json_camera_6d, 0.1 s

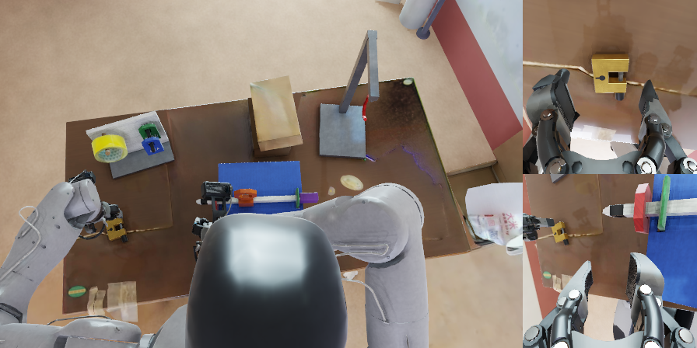R -141 122 1036, -41 -19 89, 90 7 42, 39. L -449 131 1184, -5 28 96, 93 -33 15, 71. Camera 1224, 1 -35 -93
{"right": {"position": [-0.141, 0.122, 1.036], "rotation": [0.139, -0.980, -0.143, 0.904, 0.066, 0.423], "gripper": 0.039}, "left": {"position": [-0.449, 0.131, 1.184], "rotation": [-0.357, -0.901, 0.246, 0.933, -0.330, 0.146], "gripper": 0.071}}

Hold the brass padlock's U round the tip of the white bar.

{"right": {"position": [-0.156, 0.122, 1.037], "rotation": [0.147, -0.982, -0.117, 0.904, 0.086, 0.418], "gripper": 0.040}, "left": {"position": [-0.449, 0.131, 1.184], "rotation": [-0.357, -0.901, 0.245, 0.933, -0.330, 0.146], "gripper": 0.072}}
